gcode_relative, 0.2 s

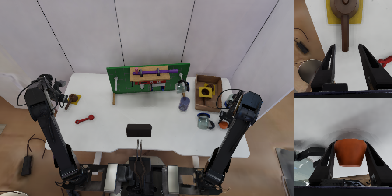R 310 -489 22, -13 11 -99, -47 -88 -4, 50. L 417 508 81, 25 -5 -97, -21 -98 0, 41. Camera -170 -31 992, 57 2 -82, 3 -100 0

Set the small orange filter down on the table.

T1 G91 G1 X-1.3 Y0.6 Z12.9 A-0.1 B-0.1 C0.0 S9.4
T2 G91 G1 X0.0 Y0.0 Z0.0 A0.0 B0.0 C0.0 S41.9
